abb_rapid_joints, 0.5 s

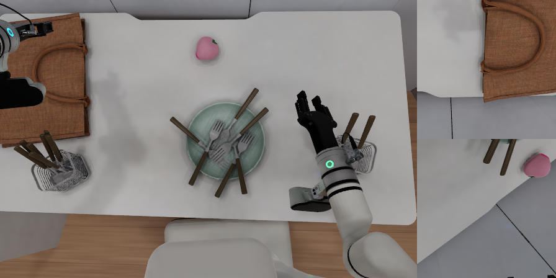R joints -8 94 -147 -124 -53 49 -62, 362 -181 219, 92 13 -36, 10 82 56, 39. L joints -60 -40 148 91 -71 -52 125, 506 389 303, 58 20 -79, -11 98 17, 61. Camera 158 -9 889, 18 6 -98, -1 -100 -6
T_ROB_R: MoveAbsJ [-7.7,93.7,-147.4,-123.5,-53.2,49.3,-62.0], vmax, fine, tool0;
T_ROB_R: g_MoveTo 38.5;
T_ROB_L: MoveAbsJ [-60.3,-40.4,148.4,90.6,-71.3,-52.4,125.5], vmax, fine, tool0;
T_ROB_L: g_MoveTo 60.6;

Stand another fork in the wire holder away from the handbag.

T_ROB_R: MoveAbsJ [5.9,106.8,-143.1,-121.4,-25.8,68.2,-71.1], vmax, fine, tool0;
T_ROB_R: g_MoveTo 40.1;
T_ROB_L: g_MoveTo 62.0;
